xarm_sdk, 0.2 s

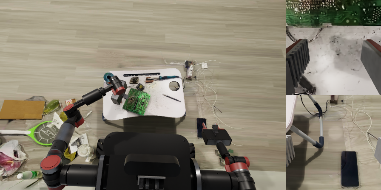R 307 -394 118, 77 2 -64, 1 -100 -2, 70. L 480 183 54, -1 -7 -100, -95 31 -1, 45. Camera 40 34 1248, 37 0 -93, 4 -100 1
right.set_servo_cartesian([306.8, -393.9, 117.7, -178.3, -50.2, -0.5])
right.set_gripper_position(850)
left.set_servo_cartesian([480.5, 183.2, 54.4, -179.6, -3.8, -107.9])
left.set_gripper_position(542)

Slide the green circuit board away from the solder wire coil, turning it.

right.set_servo_cartesian([306.9, -394.0, 117.8, -178.3, -50.3, -0.5])
left.set_servo_cartesian([486.4, 183.4, 43.8, -179.7, -3.8, -107.9])
left.set_gripper_position(543)
